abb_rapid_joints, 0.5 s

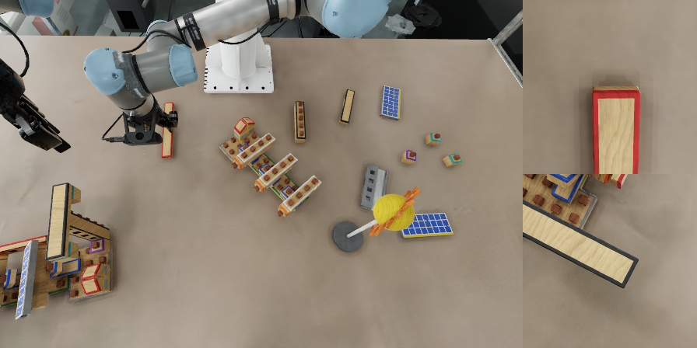R joints 60 -61 115 -115 126 91, 523 -341 300, 0 1 -100, -78 -63 0, 43. L joints -21 -175 -38 -98 -120 -77, 337 -241 71, -26 -2 -97, 6 -100 0, 50. Camera 800 5 697, -43 7 -90, 6 100 5
T_ROB_R: MoveAbsJ [60.1,-61.3,114.7,-115.1,126.3,90.9], vmax, fine, tool0;
T_ROB_R: g_MoveTo 42.7;
T_ROB_L: MoveAbsJ [-21.5,-175.2,-37.6,-97.7,-119.6,-76.7], vmax, fine, tool0;
T_ROB_L: g_MoveTo 49.6;

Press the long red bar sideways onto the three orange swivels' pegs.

T_ROB_R: MoveAbsJ [60.1,-61.3,114.6,-115.0,126.3,90.9], vmax, fine, tool0;
T_ROB_R: g_MoveTo 42.3;
T_ROB_L: MoveAbsJ [-19.7,-176.8,-27.8,-106.7,-118.3,-78.2], vmax, fine, tool0;
T_ROB_L: g_MoveTo 49.4;
